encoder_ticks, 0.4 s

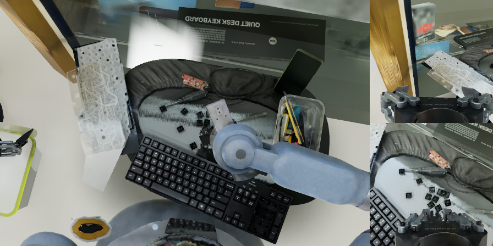R joints -7 53 -50 123 125 -40 81, 357 -18 90, 29 16 -94, 53 -85 3, 25. L joints 99 -70 -88 -114 -11 28 70, 290 452 156, 75 -30 -59, -37 -93 1, 103. Camera 121 12 1233, 20 3 -98, 17 -99 0
1969,2653,1481,3448,3473,1596,2975,25,3170,1256,1044,748,1927,2364,2842,103

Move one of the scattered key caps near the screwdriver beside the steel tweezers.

2040,2783,1406,3325,3553,1607,2978,24,3170,1256,1044,748,1927,2364,2842,103
